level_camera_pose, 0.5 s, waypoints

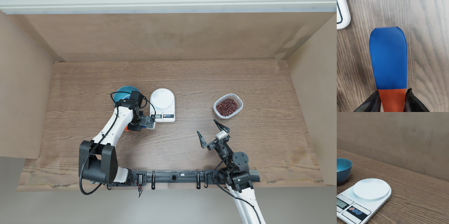R 168 686 181, -54 -2 84, 84 -12 53, 91. L -172 814 230, -1 100 -2, -10 -2 -99, 18. Camera 912, -1 94 35, 100 1 0
R542672295446498584584488553091 L457704307499600498490498401018

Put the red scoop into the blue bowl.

R542671295 L452692324514598513536507407000
